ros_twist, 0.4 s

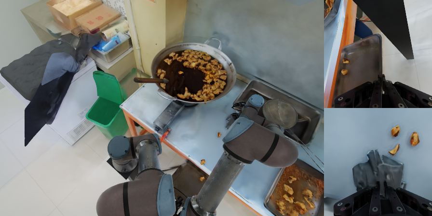R 690 -108 46, 9 1 -100, -24 97 -1, 13. L 32 -92 -35, 52 -27 -81, -84 2 -54, 4. Camera -119 -67 1189, 42 34 -84, 63 -78 0

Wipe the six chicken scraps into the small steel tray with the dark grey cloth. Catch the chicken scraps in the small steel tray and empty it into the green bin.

right_twist: {linear: {x: 0.000, y: 0.004, z: -0.002}, angular: {x: 0.00, y: 0.00, z: 0.00}}
right_gripper: {position: 0.000}
left_twist: {linear: {x: 0.000, y: 0.000, z: 0.000}, angular: {x: 0.00, y: 0.00, z: 0.00}}
left_gripper: {position: 0.000}
